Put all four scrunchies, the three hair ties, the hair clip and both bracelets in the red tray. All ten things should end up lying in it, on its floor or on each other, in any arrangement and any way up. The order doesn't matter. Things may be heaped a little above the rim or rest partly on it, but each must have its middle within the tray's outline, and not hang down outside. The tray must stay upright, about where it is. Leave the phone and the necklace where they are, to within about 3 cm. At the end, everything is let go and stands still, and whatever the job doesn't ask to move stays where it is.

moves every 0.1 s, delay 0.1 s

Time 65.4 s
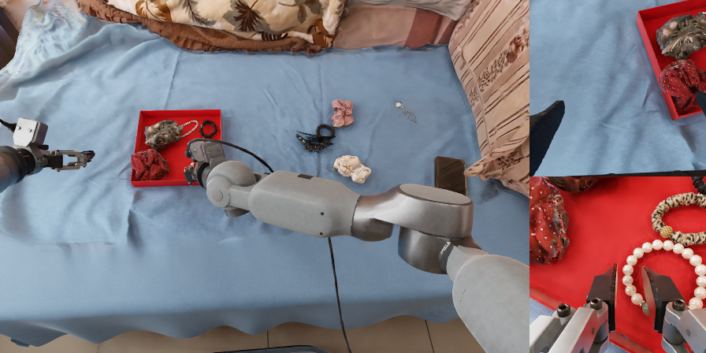C562 R457701360463578550586510550023e568616286 L399666353506578562599500489100e370549232

R515477498499501500500
R521473501499502499500
R526476506499502499500
R527481506498501499500
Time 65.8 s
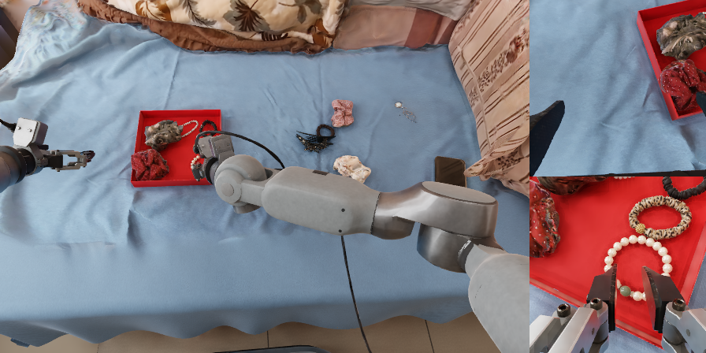C562 R465694359465580549587509548023e576614286 L399666353506578562599500489100e370549232

R533487510498502498500
R532489512499503499500
R532493512498503499500
R533496512498502498500
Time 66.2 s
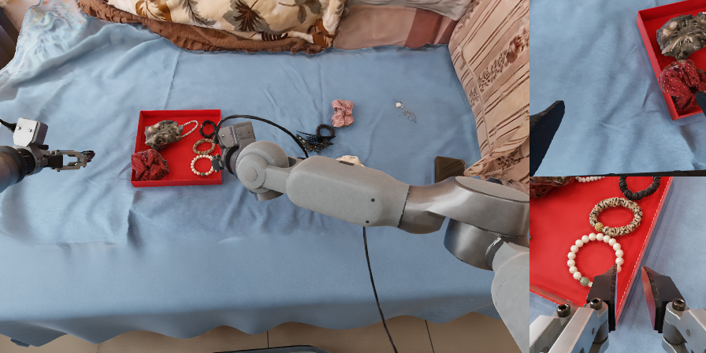C562 R478690362469583547589508545023e585611287 L399666353506578562599500489100e370549232

R533496514499502498500
R533497514498503499500
R533497513498503499500
R533496514498502498500e517483506
